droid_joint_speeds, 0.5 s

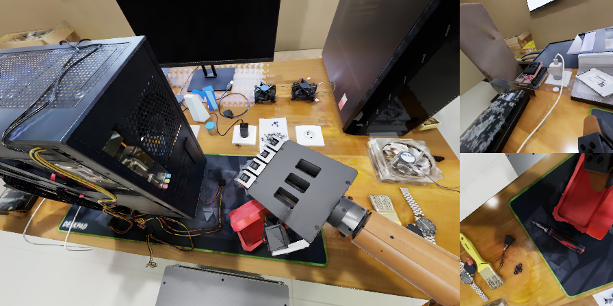R joints 116 -74 38 105 -21 -37 -138, 392 -147 97, -6 -3 -100, -96 -28 6, 68, tips -95 -69 153, -115 -139 154, -92 -159 152, -37 -90 42, -19 -109 35. L joints -62 -59 -140 114 -111 -59 -65, 510 471 113, 53 48 -70, 82 -51 27, 97, tips -95 63 157, -137 165 150, -113 186 147, -37 90 43, -19 109 34. Camera 283 -124 499, 51 17 -84, 12 -98 -12

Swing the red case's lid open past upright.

[0.34, -0.09, -0.03, -0.36, 0.22, 0.08, 0.00, 0.64, 0.000, -0.006, -0.005, 0.017, 0.021, -0.002, 0.017, 0.023, -0.001, 0.000, 0.000, 0.000, 0.000, 0.000, 0.000, 0.00, 0.00, 0.00, 0.00, 0.00, 0.00, 0.00, 0.36, 0.000, 0.000, 0.000, 0.000, 0.000, 0.000, 0.000, 0.000, 0.000, 0.000, 0.000, 0.000, 0.000, 0.000, 0.000]
